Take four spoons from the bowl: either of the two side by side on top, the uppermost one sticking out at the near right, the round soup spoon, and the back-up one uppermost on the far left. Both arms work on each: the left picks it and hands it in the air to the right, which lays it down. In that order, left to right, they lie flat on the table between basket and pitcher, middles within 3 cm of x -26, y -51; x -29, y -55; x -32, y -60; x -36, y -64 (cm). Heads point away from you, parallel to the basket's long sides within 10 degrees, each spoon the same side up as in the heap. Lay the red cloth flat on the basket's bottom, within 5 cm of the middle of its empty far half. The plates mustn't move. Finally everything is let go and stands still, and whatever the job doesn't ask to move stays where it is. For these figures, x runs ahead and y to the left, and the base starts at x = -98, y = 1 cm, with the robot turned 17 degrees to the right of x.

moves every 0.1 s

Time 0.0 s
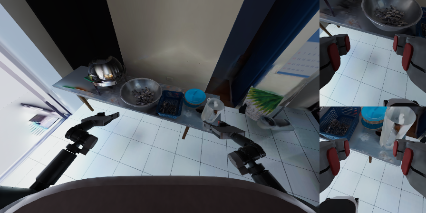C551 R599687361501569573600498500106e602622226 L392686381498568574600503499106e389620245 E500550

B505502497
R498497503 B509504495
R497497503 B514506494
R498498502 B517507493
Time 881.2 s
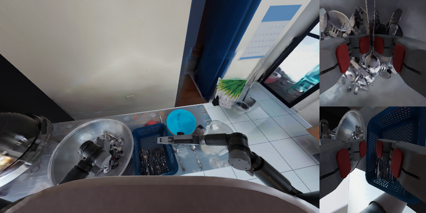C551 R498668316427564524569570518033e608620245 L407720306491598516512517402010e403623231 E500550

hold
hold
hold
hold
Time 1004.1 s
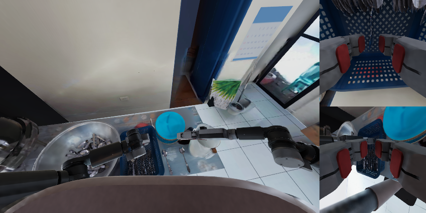C551 R528658320427564525568570520024e650594256 L460724333496597523401499484039e422611268 E500550

R500499500500500500507 L500501500
L500502501500500500505
L500502501
R500500500500500500506 L500501501
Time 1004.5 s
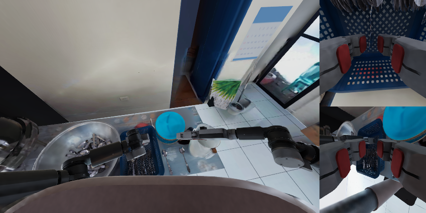C551 R528658320427564525568570520033e650594256 L459725334496597523401499484032e422611269 E500550

L500501500499501500500
L500501501499501500507
L500501501
L500501501
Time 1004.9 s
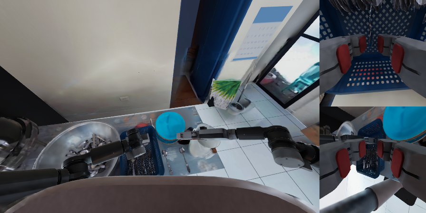C551 R528658320427564525568570520029e650594256 L459726334496597522401499485036e423610270 E500550

L500502501500501500508
L500502501
L500501500
L500501500500500500509
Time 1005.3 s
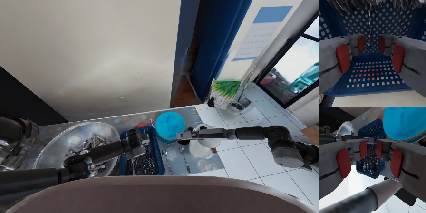C551 R528658320427564525568570520028e650594256 L459727334496597522401499486038e423609270 E500550

L500501501
R500499500500500500506 L500501501
L500501501500501500509
L500501501
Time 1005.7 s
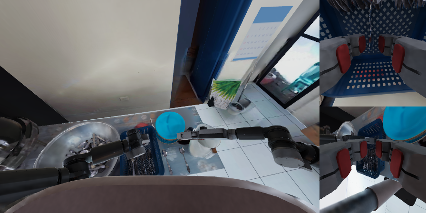C551 R528658320427564525568570520029e650594256 L459728334496597522401499487033e423609270 E500550

R500499500500500500506 L500502500
L500502500499500500508
L500501501
L500501502
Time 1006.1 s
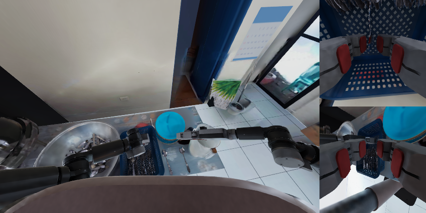C551 R528658320427564525568570520032e650594256 L459729335496598521401499487035e424608272 E500550

L500501501500501500507
L500501501
L500502501
R500499500500500500505 L500501501500500500506
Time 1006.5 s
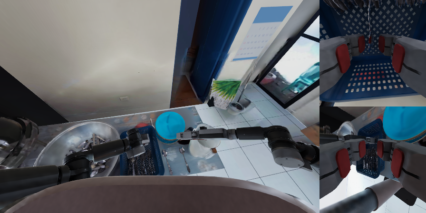C551 R528658320427564525568570520033e650594256 L459730335496598521401499488039e424607272 E500550

L500501500
L500501500
R500500500500500500506 L500502500
L500502501
